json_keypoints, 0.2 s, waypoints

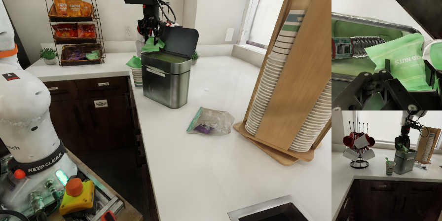R 556 26 261, -7 0 -100, -4 100 0, 51. Camera -64 -502 406, 69 49 -54, 58 -81 2
{"arm": {"points": [564.5, 26.4, 381.1, 558.0, -9.0, 261.3, 554.9, 61.5, 261.4]}}

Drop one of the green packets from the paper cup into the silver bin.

{"arm": {"points": [554.6, 8.1, 378.4, 552.9, -7.6, 258.4, 553.1, 23.5, 258.4]}}
